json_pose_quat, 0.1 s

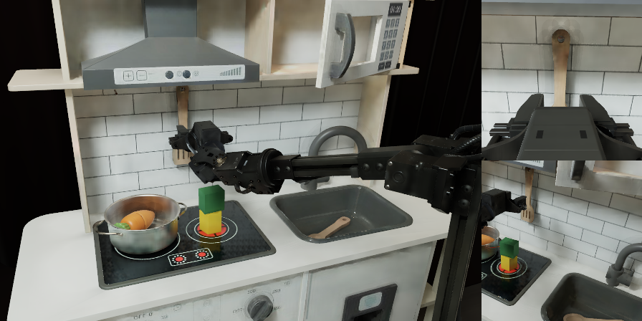R 429 123 170, 100 -4 2, -4 -100 1, 34. Camera -196 334 391, 83 -40 -38, -42 -91 3
{"arm": {"position": [0.429, 0.123, 0.170], "rotation": [0.021, 0.700, -0.010, 0.714], "gripper": 0.034}}

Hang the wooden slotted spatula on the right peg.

{"arm": {"position": [0.426, 0.124, 0.175], "rotation": [0.018, 0.698, -0.014, 0.715]}}
